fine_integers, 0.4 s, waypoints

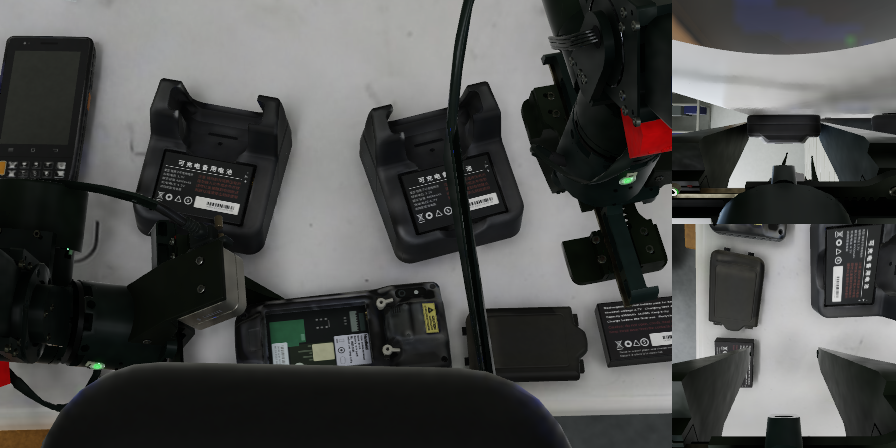R 433 -144 94, 12 3 -99, 97 22 12, 55. L 375 62 15, 11 -89 -45, 99 12 1, 68. Camera -9 4 849, 50 1 -87, 2 -100 0
43319,-14354,9351,19091,23988,1454,5534,37460,6182,1474,14310,16108,-8798,6764

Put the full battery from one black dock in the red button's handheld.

47811,-7223,7964,17860,24100,2683,5639,37485,6204,1484,14297,16113,-8806,2686
